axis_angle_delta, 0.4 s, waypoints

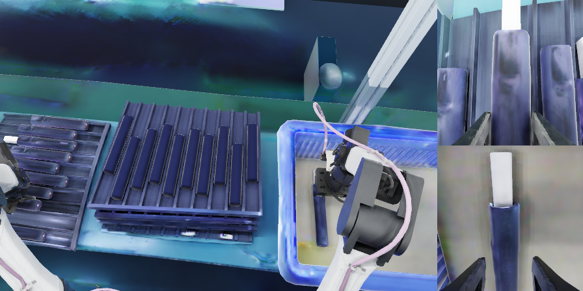R 383 -325 108, 6 1 -100, 3 -100 -1, 37. L 274 559 86, -2 60 -80, 100 -4 -6, 30. Camera 8 -46 1051, 46 3 -89, 10 -100 2

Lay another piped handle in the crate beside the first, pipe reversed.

right position: 0.7 -0.2 3.4; rotation: -0.24 -0.97 0.00 1.8; gripper: 3.6
left position: 0.8 0.5 2.1; rotation: 0.58 -0.82 0.00 3.6; gripper: 0.0
